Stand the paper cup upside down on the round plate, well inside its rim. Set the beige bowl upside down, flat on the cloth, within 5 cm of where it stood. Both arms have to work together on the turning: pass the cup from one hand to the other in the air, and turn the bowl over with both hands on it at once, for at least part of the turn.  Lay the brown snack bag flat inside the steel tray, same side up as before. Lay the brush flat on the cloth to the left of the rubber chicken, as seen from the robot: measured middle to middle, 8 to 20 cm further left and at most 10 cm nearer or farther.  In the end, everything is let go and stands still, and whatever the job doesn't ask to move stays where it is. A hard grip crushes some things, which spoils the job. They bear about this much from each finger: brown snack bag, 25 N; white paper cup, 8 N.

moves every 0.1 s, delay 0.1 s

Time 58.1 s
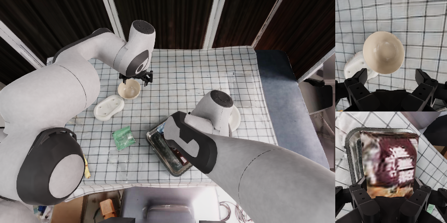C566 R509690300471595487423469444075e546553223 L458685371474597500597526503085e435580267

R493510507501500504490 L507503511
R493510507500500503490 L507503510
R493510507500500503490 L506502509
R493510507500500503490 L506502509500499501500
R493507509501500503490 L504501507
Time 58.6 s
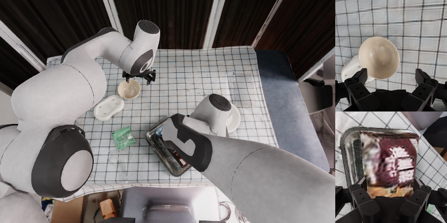C566 R508694299471595486425468442075e545554225 L461687374473596500596527503085e437584269

R494505510501501503490 L503499505
R494502510501501503490 L502498504
R495501510500501503490 L501497503
R495500510500501503490 L501497503
R495500510500501503490 L501499502
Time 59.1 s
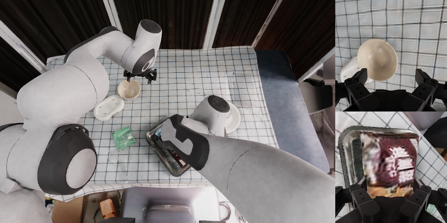C566 R508695299470595486425468442075e544554226 L462687375472596500596528503085e438585271

R496500510 L500500501
R497501509
R498501506
R500501503
hold
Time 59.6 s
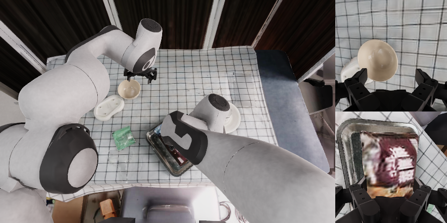C566 R507695301468594487425467442075e543555227 L462687376472596500596528504085e438586271

R501498498
R500497498
R499497498
R499497498
R499498498
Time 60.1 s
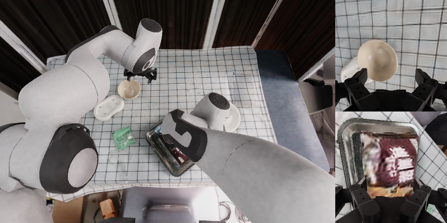C566 R507696302468594486425466442075e542555228 L462687376472596500596528504085e438586271

R500498498
R500498499
R500498499
R500498499
R500498499
R500498499
R500498499
R500498499
R500498499
R501499498
R501499498
R501500498
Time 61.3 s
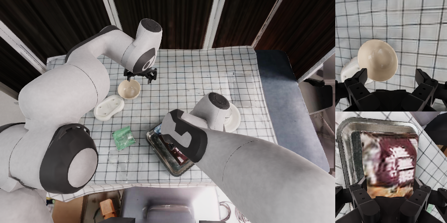C566 R506695302468594486426466442075e542555228 L462687376472596500596528504085e438586271

R501501498
R501501498
R501501498
hold
hold
hold
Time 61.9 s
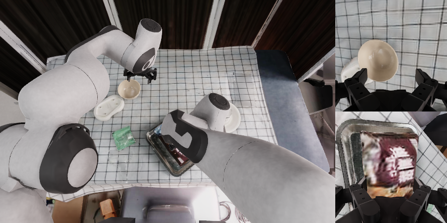C566 R507695301468594486426466442075e543555228 L462687376472596500596528503085e438586271

hold
hold
R500506501 L501506499500500500465
R500512502501502500490 L502513498500500500465
R500522502 L503525498500500500467
R500533503501502500490 L503537498500500500483
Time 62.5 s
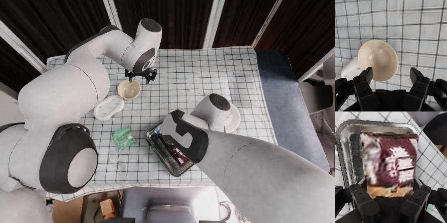C566 R507695301467593486425465443075e542555228 L462687376472596500596528503059e438586271

R500538504 L502543499
R500540505 L500543500
R500536506 L498539501
R499530508 L497534501
R499523510 L498527501502498500500
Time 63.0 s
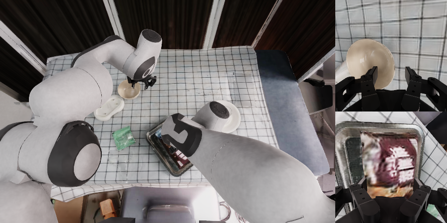C566 R507704299466593487424465445075e539557232 L461699375472596499596528501050e438590273

R498518512 L499522501503498500500
R498514512 L500516501503498500500
R498512512 L501512500502498500500
R498511511501500499514 L502509500502497500460
R499511510501500499510 L502509500502497500460
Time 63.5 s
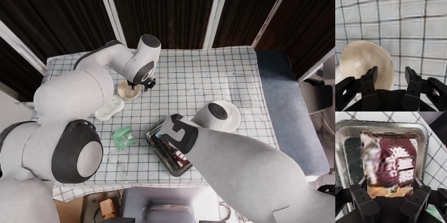C566 R507706299467593487424465445074e537559234 L460703375472596499596528501049e438592275

R499511509500500499510 L502509500502497500460
R500510506 L502509500502498500468
R500506504 L502508500501498500484
R500503501 L501506500501499500493
L501506500500499500495
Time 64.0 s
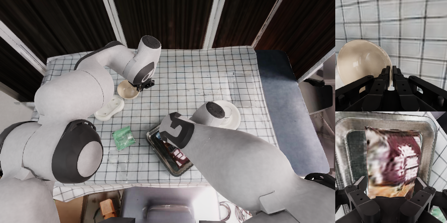C566 R507709302468594487424466445085e536561237 L460704375472596500596528503005e438592275

R500497499 L501505500500500500495
R500497499 L501505500500500500495
R500497499 L500505500
R500497499 L500505500
R500497499 L500505500
R500497499 L500505500
R503489500 L500502500
R506482501 L500499500
R511469503500500501500 L500492500
R516458503500500502500 L500484500
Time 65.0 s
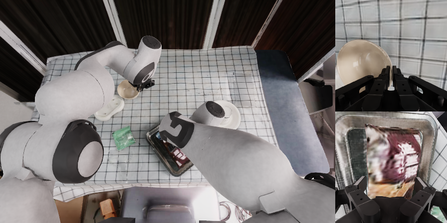C566 R506708303467594488424467444085e537560237 L460704375472596500596528504005e438592275

R515455500497502508500 L501474499500501497495
R511455496496505514500 L502463497499502495495
R507460494494506520500 L503450492498503491495
R502465494494506524500 L505441486497505487495
R498469496494506526500 L505437477495506484495
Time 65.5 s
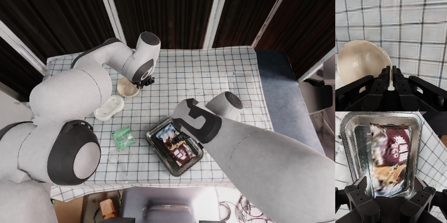C566 R509694306454588489427455449085e544556231 L461698377475597502597525503005e437589273

R496471499494507526500 L506436470494507483495
R493471503494507527500 L507439465494507483495e483452463
R492471506495507527500 L509442463495507483495e486455462
R494479505496504519500 L507457468496506487495
R495482507496504518500 L509458468496506487495
